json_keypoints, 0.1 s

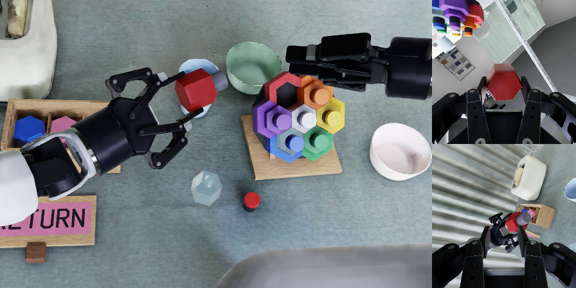R 422 -44 338, 34 90 -28, 28 -38 -88, 40. L 436 91 251, 53 -85 3, 67 45 59, 54. Camera -24 178 845, 53 -17 -83, -11 -99 13
{"right": {"points": [381.3, -152.1, 372.4, 413.3, -32.7, 364.8, 430.0, -55.9, 311.6]}, "left": {"points": [372.0, 192.7, 247.3, 460.7, 107.6, 272.9, 411.2, 74.8, 229.4]}}

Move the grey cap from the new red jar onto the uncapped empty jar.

{"right": {"points": [389.9, -139.7, 383.1, 411.3, -17.9, 376.1, 437.5, -40.7, 326.1]}, "left": {"points": [365.8, 190.0, 232.3, 437.3, 97.7, 264.5, 416.8, 81.0, 246.0]}}
